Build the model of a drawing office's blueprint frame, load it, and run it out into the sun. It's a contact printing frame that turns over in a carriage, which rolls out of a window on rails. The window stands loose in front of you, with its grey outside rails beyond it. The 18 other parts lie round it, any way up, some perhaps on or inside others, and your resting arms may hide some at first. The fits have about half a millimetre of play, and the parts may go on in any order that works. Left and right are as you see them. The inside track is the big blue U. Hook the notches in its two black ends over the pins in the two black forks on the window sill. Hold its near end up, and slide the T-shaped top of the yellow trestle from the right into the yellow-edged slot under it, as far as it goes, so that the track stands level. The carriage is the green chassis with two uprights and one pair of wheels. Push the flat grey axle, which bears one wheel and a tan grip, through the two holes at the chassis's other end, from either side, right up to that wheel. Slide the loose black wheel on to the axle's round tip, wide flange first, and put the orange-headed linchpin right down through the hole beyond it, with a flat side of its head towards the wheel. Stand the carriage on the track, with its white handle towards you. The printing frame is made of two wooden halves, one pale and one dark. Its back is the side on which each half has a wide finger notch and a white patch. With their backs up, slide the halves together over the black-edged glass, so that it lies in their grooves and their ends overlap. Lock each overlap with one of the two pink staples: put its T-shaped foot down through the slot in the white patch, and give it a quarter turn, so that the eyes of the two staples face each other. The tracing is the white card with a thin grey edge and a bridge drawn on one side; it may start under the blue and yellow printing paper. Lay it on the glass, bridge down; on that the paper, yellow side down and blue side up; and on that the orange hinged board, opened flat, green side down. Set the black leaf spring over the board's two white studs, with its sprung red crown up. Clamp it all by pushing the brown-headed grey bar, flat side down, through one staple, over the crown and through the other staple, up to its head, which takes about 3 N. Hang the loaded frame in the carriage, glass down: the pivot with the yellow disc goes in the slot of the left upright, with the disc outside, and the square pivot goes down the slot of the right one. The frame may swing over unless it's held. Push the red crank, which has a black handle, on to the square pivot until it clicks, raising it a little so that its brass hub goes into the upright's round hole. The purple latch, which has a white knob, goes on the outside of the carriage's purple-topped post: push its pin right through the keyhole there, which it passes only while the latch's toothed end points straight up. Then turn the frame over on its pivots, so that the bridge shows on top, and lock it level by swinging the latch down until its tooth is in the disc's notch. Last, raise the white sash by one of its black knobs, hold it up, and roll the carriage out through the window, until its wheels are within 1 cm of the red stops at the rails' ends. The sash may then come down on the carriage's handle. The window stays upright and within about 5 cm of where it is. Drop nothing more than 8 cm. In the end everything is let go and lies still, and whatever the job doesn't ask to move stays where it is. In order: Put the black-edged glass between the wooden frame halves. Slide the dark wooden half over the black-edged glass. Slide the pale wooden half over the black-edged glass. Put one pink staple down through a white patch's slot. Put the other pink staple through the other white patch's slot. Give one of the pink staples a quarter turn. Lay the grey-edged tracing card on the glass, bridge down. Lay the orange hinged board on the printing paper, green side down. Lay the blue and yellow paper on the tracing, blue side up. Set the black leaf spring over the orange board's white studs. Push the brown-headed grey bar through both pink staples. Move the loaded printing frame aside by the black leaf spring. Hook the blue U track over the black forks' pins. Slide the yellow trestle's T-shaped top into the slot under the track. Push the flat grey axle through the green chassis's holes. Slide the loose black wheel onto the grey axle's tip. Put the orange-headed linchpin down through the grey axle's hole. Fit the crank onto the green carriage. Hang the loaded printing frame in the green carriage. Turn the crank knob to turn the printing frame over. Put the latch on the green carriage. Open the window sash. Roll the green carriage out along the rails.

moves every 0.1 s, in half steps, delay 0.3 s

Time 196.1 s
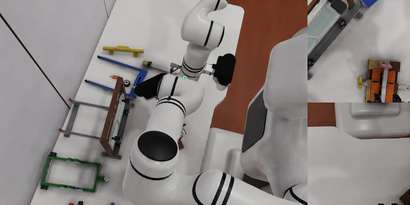C568 R522721340492599493470491405015e544618392 L513723313500600501590500544025e501610270

L502518496498504500500
L498518498
L502518498
L502512498
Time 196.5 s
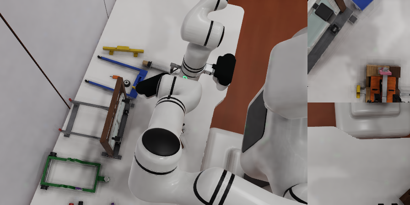C568 R522721340492599493470491405015e544618392 L512727315499600501592500540025e502614272

L502512496
L500514494
L500516494
L500514494
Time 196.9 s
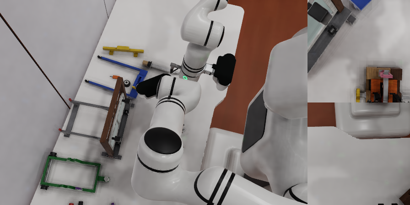C568 R522721340492599493470491405015e544618392 L513730315499600501592500539025e503616272

L502508496
L502504496
L500502496
L500502496
